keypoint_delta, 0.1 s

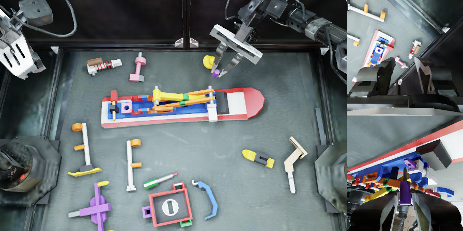R 97 735 404, -48 72 -50, 81 14 -57, 14. L -339 563 347, 12 97 20, -57 -10 82, 35. Camera 849, -4 94 35, 100 4 0

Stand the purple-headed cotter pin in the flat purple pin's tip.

R493496494507501499481493510 L500500500497500504502501496
